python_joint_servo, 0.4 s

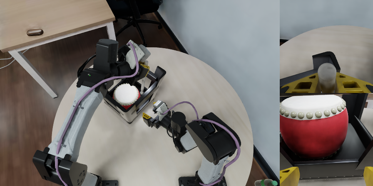R joints 24 106 18 76 -19 -4, 333 -25 87, 71 67 -20, 69 -73 0, 69. L joints -19 92 97 -38 35 22, 388 -5 350, 45 -77 -46, -86 -50 -2, 13. Camera -34 17 889, 50 0 -87, -4 -100 -2
right.servo_j([0.417, 1.855, 0.319, 1.321, -0.335, -0.066])
right.gripper.move(0.069)
left.servo_j([-0.327, 1.612, 1.693, -0.672, 0.616, 0.384])
left.gripper.move(0.013)

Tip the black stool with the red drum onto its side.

right.servo_j([0.446, 2.027, 0.370, 1.377, -0.343, -0.102])
right.gripper.move(0.071)
left.servo_j([-0.364, 1.543, 1.914, -0.825, 0.298, 0.010])
left.gripper.move(0.000)
